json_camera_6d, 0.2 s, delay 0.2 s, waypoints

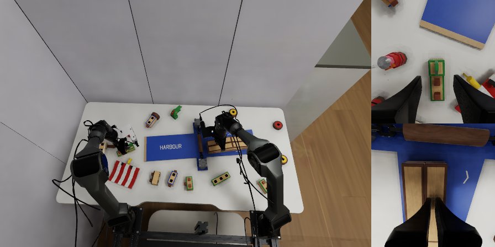R 169 93 1125, 0 49 87, -13 -86 49, 6. L -304 103 1093, 23 37 90, 45 78 -43, 45. Camera 1089, 0 -48 -88
{"right": {"position": [0.169, 0.093, 1.125], "rotation": [-0.991, 0.117, -0.061, -0.132, -0.863, 0.487], "gripper": 0.006}, "left": {"position": [-0.304, 0.103, 1.093], "rotation": [0.863, -0.506, -0.018, 0.449, 0.781, -0.434], "gripper": 0.045}}

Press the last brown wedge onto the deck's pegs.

{"right": {"position": [0.168, 0.084, 1.113], "rotation": [-0.991, 0.119, -0.059, -0.132, -0.868, 0.478], "gripper": 0.005}, "left": {"position": [-0.304, 0.103, 1.093], "rotation": [0.863, -0.505, -0.020, 0.449, 0.783, -0.432], "gripper": 0.046}}
